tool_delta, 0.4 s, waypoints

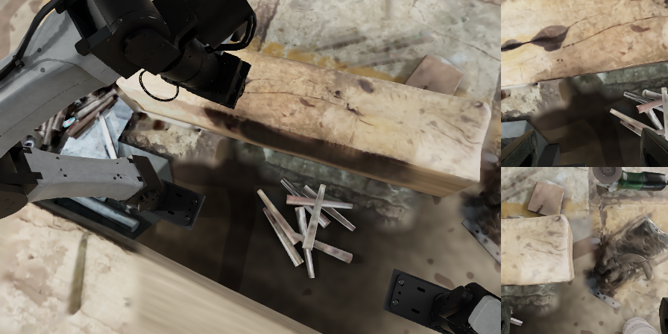R 436 393 136, 19 86 47, 93 -1 -36, 98. L -97 481 268, 15 95 29, 90 -1 -44, 70. Camera 862, -9 96 25, 100 10 0

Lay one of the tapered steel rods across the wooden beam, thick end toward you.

L434635569506482484479
